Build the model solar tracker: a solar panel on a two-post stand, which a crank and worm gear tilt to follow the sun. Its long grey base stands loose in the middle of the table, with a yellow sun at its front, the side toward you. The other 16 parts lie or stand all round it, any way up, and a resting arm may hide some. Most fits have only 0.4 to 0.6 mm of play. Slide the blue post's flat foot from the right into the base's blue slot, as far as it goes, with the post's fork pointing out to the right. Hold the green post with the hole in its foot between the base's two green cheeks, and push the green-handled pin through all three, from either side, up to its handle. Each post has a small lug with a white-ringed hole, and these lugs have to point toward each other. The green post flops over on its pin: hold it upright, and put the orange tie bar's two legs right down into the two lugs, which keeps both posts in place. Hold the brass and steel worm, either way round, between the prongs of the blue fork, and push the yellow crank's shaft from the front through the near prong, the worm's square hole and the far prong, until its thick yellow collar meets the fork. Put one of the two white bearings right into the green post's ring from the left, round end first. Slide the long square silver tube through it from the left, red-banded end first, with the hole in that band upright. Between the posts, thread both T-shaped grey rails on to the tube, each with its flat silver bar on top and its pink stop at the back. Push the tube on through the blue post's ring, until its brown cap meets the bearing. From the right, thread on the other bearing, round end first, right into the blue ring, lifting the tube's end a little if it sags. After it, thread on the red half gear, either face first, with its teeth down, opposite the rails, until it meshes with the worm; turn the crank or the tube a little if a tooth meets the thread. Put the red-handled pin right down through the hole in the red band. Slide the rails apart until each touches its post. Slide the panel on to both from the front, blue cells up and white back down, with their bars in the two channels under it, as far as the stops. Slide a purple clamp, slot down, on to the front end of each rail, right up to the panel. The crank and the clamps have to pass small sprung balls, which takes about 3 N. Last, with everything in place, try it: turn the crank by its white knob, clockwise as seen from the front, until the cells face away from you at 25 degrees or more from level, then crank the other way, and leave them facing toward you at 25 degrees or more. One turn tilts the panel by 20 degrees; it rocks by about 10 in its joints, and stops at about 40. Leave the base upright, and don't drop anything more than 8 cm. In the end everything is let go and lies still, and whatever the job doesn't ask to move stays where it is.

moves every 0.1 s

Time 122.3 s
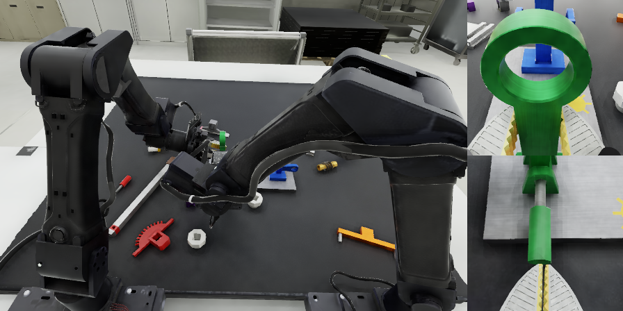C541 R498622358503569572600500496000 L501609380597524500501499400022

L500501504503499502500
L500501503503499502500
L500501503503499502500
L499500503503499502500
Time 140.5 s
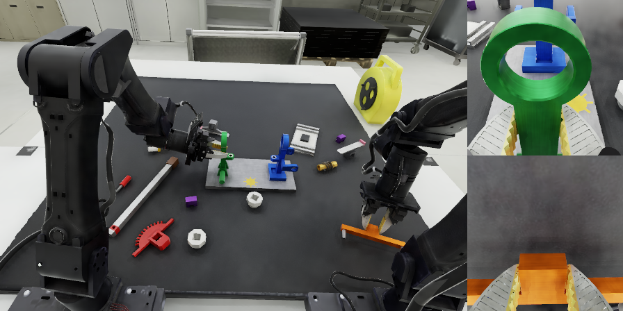C541 R585623330491596474594499466025 L501609380596526501501501400022

R502492510504499499490
R502493508503499499490
R502495505
R501497503
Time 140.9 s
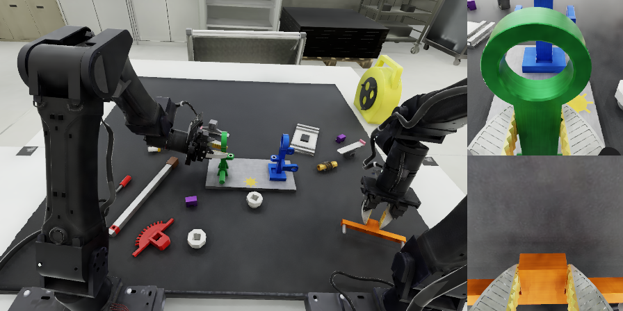C541 R585621332492597476594500466025 L501609380596526501501501400022

hold
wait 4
R500487501501499498490
R498473503502498496490
R497464508507494491490
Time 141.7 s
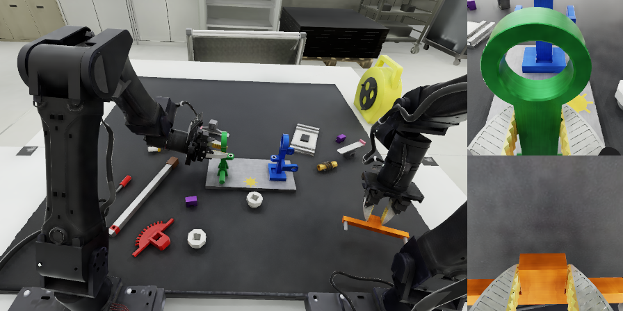C541 R584615332494597477595499469025 L501609380596526501501501400022

R497463511510491486490
R497469511512490483490
R499474512513491482490
R499479514514493482490
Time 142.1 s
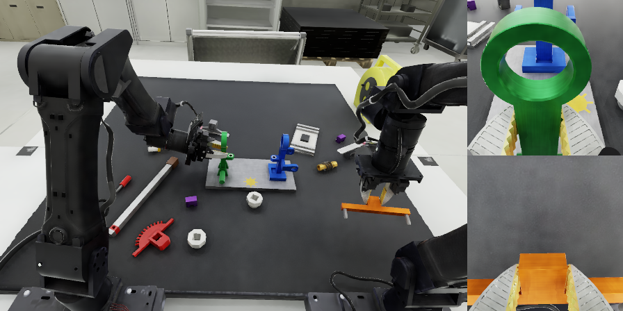C541 R580604336511599492598488484025 L501609380596526501501501400022

R498481516515493483490
R496483519517494484490
R495484522519494485490
R492485526522495487490
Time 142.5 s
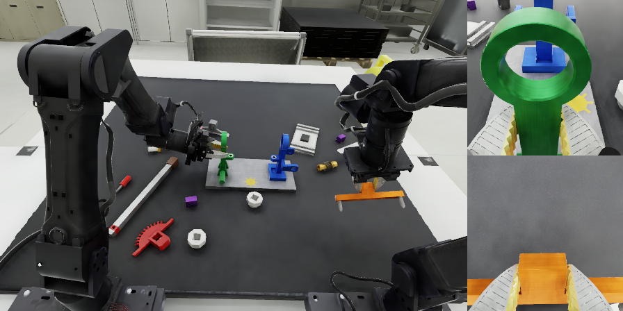C541 R577599340522597508597478492025 L501609380596526501501501400022

R490486526522495488490
R487487525522496489490
R486490524522496490490
R483492524522497492490
